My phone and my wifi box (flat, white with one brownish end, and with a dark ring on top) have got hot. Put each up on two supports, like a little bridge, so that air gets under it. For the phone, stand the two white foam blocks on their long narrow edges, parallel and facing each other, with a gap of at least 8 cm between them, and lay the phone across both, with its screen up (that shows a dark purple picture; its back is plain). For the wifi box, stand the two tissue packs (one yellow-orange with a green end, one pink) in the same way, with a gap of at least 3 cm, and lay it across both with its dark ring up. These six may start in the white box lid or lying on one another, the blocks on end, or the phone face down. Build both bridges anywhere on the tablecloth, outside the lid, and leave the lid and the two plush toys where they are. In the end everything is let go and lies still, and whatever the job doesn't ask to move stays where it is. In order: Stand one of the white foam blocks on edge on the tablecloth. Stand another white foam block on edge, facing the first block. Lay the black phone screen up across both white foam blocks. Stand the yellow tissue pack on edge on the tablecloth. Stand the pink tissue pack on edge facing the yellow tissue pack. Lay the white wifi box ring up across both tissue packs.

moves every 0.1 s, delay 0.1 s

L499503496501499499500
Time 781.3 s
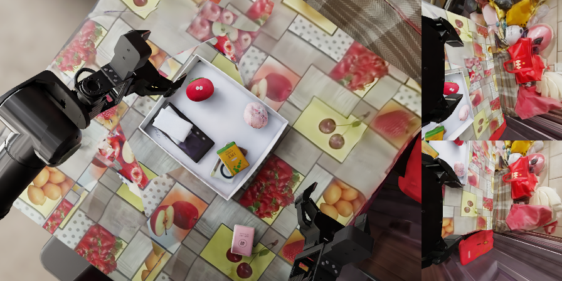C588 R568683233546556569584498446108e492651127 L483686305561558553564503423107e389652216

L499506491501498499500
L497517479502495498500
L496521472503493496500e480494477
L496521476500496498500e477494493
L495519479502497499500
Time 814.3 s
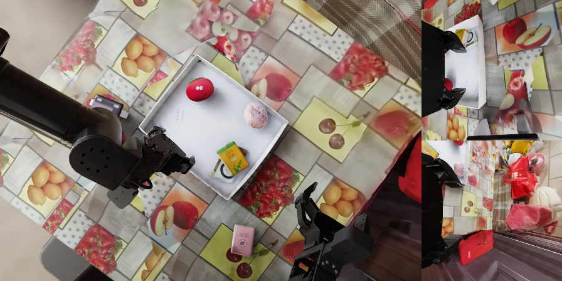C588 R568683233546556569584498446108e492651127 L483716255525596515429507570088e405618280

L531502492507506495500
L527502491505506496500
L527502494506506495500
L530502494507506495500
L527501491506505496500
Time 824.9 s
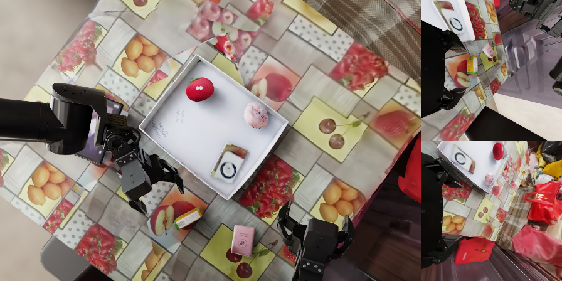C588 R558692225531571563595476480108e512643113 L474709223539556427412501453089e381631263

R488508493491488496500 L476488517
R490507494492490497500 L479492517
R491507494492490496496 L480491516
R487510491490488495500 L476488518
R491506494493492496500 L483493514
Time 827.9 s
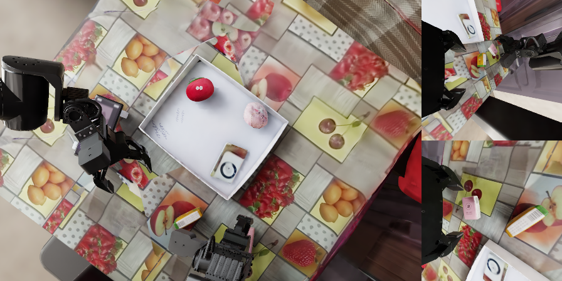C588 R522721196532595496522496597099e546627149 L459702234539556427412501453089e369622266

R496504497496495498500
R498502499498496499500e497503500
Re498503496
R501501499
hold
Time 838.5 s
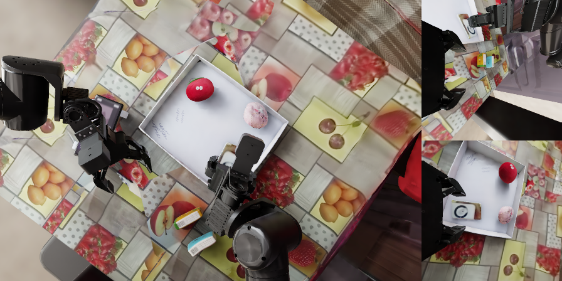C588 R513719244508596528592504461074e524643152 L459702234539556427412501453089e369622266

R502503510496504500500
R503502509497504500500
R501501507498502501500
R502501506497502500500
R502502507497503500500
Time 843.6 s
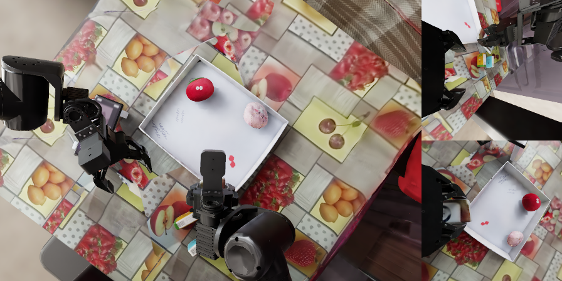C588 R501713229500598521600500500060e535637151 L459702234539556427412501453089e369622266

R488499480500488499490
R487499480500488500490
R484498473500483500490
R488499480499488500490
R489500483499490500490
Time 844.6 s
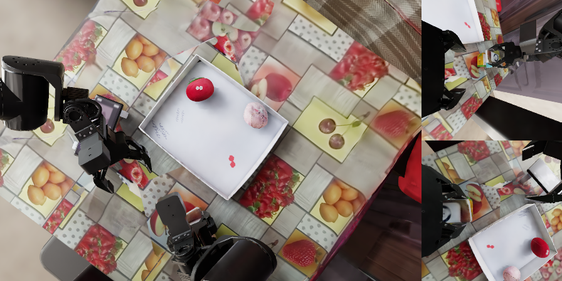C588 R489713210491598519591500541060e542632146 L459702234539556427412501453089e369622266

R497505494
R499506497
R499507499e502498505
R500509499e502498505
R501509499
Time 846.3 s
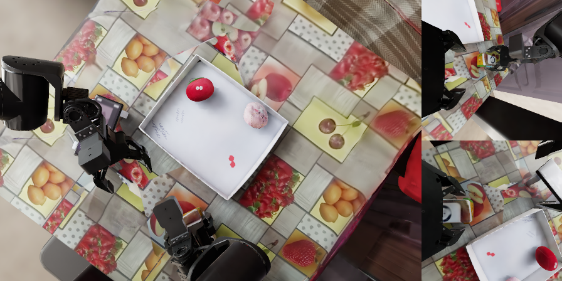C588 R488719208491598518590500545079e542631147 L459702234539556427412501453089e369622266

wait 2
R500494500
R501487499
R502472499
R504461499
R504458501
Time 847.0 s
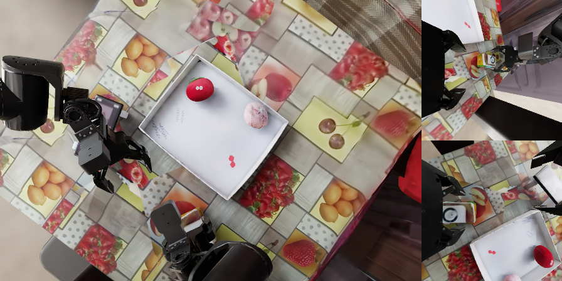C588 R487711206491598517589501545079e543630146 L459702234539556427412501453089e369622266

R504459501
R503471501
R503482503e511486507
R502491501e509488506
R504497501
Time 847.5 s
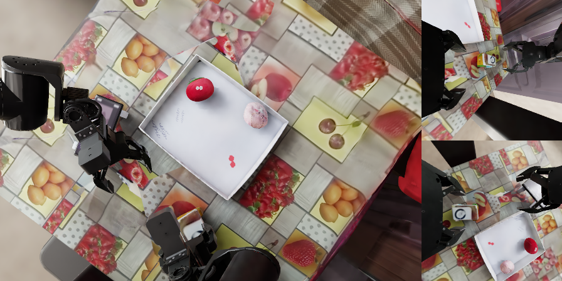C588 R488697206490598518590501544079e547625146 L459702234539556427412501453089e369622266

hold
hold
hold
hold
hold
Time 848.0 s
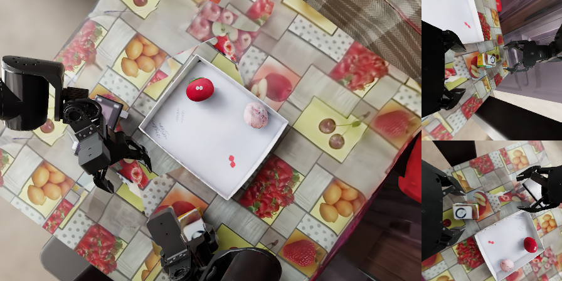C588 R488697206491598518590500545079e548624146 L459702234539556427412501453089e369622266

hold
hold
hold
hold
hold
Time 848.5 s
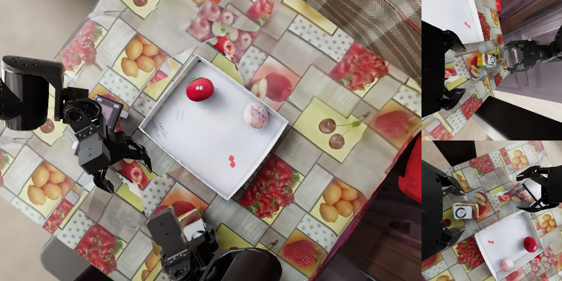C588 R489697206491598518590500545079e548624146 L459702234539556427412501453089e369622266

hold
hold
hold
hold
hold
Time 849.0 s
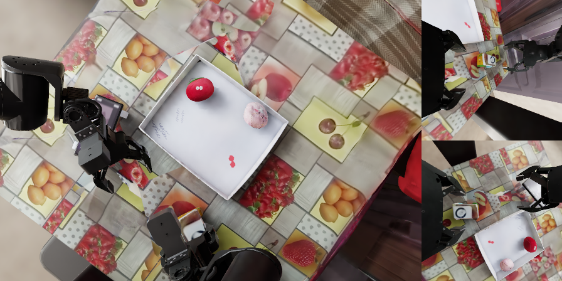C588 R489697206491598518590500545079e548624146 L459702234539556427412501453089e369622266

done
